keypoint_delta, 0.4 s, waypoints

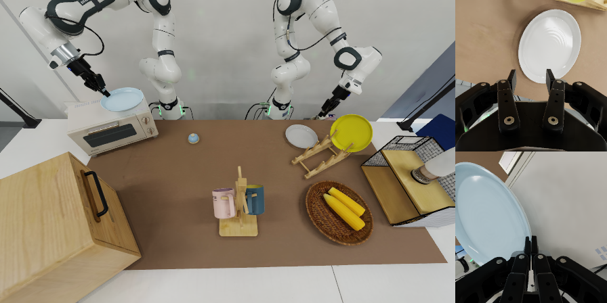R -557 550 727, 48 86 -18, -82 51 27, 4. L 557 666 760, -35 92 -20, -76 -40 -51, 46. Camera 797, 3 81 59, 100 -4 0

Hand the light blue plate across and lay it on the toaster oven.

R420532515494506506501500503 L499573508502498489507502495
